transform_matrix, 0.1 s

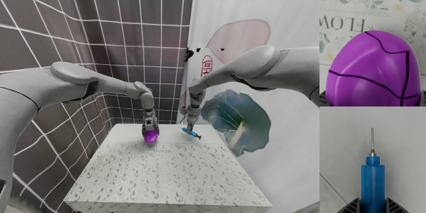R 593 -211 80, 3 -2 -100, 75 -67 3, 28. L 568 98 76, 9 0 -100, -8 100 -1, 108. Base. Camera 44 23 614, 88 1 -48, 1 -100 -1
right matrix: 0.666 0.746 0.029 0.593 0.746 -0.665 -0.020 -0.211 0.004 0.035 -0.999 0.080; gripper: 0.028
left matrix: -0.993 -0.083 0.086 0.568 -0.084 0.996 -0.002 0.098 -0.086 -0.010 -0.996 0.076; gripper: 0.108
base: 0.000 0.000 0.000

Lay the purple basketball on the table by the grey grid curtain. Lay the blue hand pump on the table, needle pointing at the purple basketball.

right matrix: 0.632 0.774 0.030 0.594 0.775 -0.632 -0.022 -0.204 0.002 0.037 -0.999 0.080; gripper: 0.022
left matrix: -0.992 -0.093 0.087 0.574 -0.092 0.996 0.004 0.102 -0.087 -0.004 -0.996 0.073; gripper: 0.103
